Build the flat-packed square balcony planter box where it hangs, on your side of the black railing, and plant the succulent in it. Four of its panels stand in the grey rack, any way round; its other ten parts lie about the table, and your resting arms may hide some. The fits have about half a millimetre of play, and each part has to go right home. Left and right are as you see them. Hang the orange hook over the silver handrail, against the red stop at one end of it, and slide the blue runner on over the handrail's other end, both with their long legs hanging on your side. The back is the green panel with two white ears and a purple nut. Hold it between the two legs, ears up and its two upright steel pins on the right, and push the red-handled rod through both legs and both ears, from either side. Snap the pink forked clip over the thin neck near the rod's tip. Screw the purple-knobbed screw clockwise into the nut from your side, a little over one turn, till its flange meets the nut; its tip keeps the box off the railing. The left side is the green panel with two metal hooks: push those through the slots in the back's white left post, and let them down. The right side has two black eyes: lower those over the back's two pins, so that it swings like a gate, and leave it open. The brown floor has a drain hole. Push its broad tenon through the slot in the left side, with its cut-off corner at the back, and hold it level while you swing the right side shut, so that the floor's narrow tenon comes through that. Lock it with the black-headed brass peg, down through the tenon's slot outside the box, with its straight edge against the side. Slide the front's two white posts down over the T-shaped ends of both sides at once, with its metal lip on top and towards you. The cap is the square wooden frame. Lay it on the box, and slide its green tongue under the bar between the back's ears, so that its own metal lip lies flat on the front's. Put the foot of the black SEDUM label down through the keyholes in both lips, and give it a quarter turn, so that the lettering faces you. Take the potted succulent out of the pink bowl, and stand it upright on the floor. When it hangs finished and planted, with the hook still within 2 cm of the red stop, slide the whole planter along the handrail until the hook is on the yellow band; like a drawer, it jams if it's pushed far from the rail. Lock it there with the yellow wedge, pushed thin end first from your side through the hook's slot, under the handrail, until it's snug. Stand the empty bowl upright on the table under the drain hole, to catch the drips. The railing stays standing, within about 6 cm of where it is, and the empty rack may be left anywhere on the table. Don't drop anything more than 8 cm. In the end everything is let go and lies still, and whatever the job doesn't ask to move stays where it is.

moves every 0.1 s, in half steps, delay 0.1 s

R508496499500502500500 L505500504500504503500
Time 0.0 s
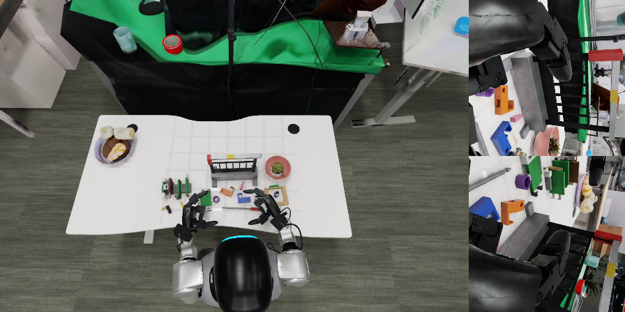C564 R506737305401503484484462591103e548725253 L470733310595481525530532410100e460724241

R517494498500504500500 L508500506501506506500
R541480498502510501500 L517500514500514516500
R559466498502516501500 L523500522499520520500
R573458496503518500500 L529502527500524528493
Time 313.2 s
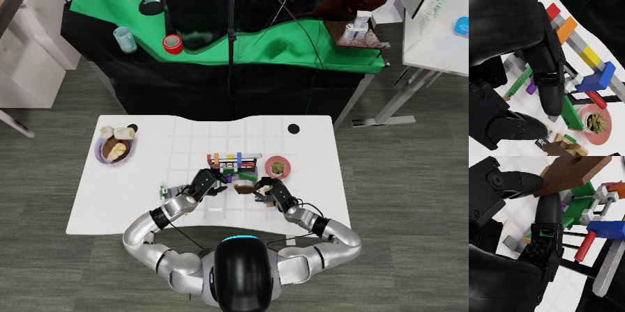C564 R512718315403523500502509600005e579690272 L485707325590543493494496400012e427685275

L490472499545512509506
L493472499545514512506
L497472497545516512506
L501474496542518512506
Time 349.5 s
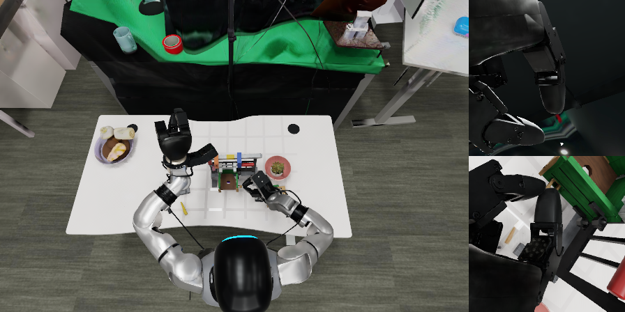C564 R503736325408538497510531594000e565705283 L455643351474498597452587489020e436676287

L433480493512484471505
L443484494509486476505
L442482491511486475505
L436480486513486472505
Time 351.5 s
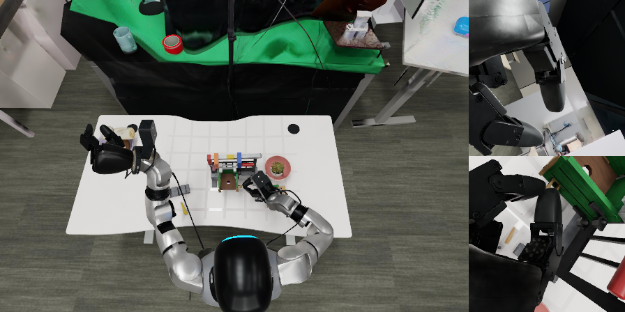C564 R503736325408538497510531594000e565705283 L409634332444495583552576540024e442679292

L480554502504502464506
L482566509498500465505
L491548508497500479505
L494550510493500481505
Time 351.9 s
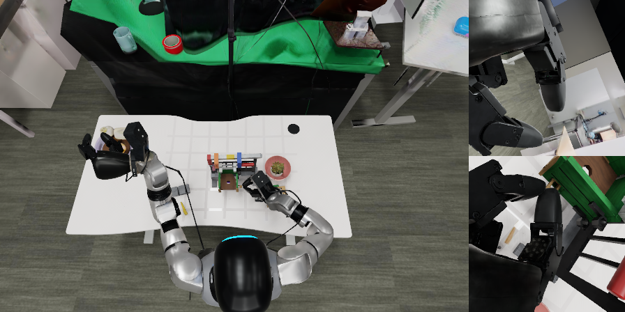C564 R503736325408538497510531594000e565705283 L404644331444506583569559542025e445681294

L497558513490500481505
L500562516489502483505
L501564514486502483505
L503566513484500484500
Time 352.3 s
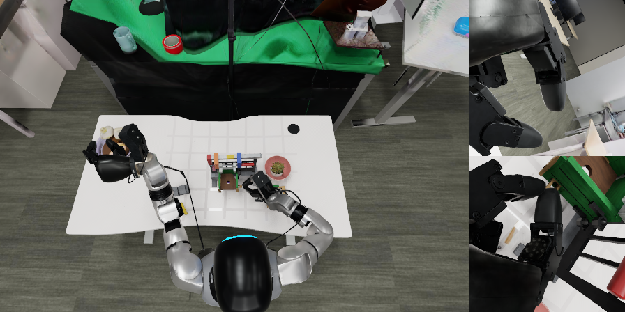C564 R503736325408538497510531594000e565705283 L401656333445519582577549540025e447684294

L506570515483502483500
L507570514483502483500
L507570511482502485500
L509572511482502485500
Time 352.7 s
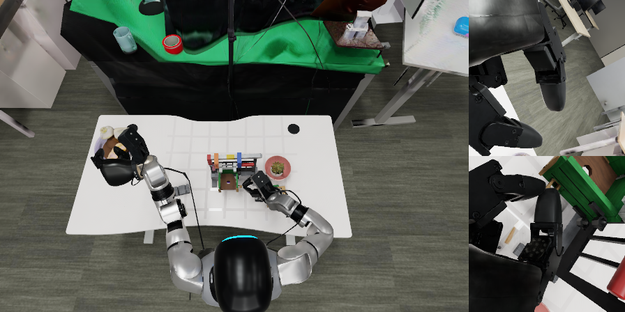C564 R503736325408538497510531594000e565705283 L400670334449535579584540537026e449688294

L509542508487502494500
L512540507487502494500
L512550505484502494500
L515568504481502489500
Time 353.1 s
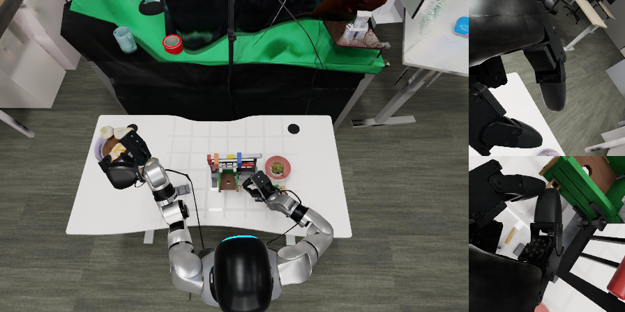C564 R503736325408538497510531594000e565705283 L400681334453547575588534534026e450691294

L513542503485504496500
L514540502485504496500
L516548500484504494500
L518562500481504489500
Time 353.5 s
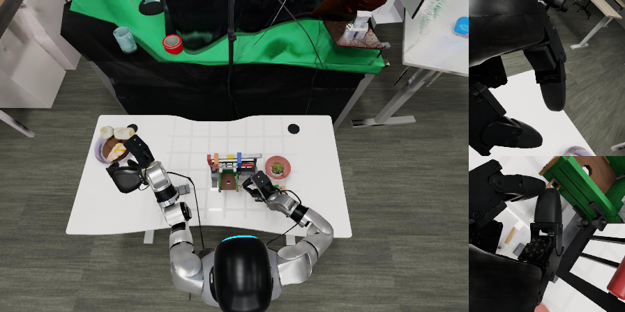C564 R503736325408538497510531594000e565705283 L401693333458558570591528531026e451694293

L514540502485504496500
L514540499485504496500
L517548496484504494500
L522562492479504490500
